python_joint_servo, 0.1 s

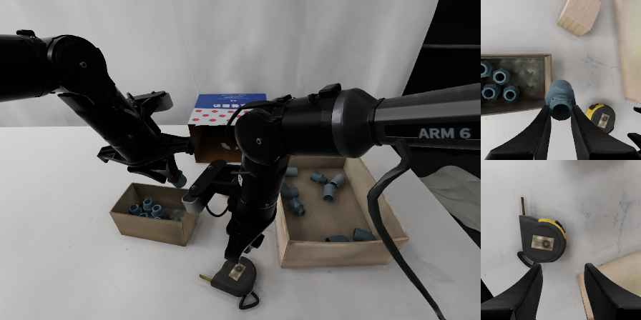R joints 46 97 -67 4 58 -20, 211 -36 118, 6 10 -99, 92 -39 2, 39. L joints -20 85 -68 -11 58 -15, 288 106 188, 22 -27 -94, -18 -96 24, 18. Camera -33 -29 482, 77 1 -63, 1 -100 -1
right.servo_j([0.795, 1.689, -1.166, 0.066, 1.009, -0.345])
right.gripper.move(0.039)
left.servo_j([-0.353, 1.489, -1.189, -0.191, 1.007, -0.263])
left.gripper.move(0.018)

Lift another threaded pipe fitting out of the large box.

right.servo_j([0.594, 1.661, -1.192, -0.007, 1.013, -0.446])
right.gripper.move(0.038)
left.servo_j([-0.309, 1.792, -1.357, -0.050, 1.158, -0.322])
left.gripper.move(0.000)
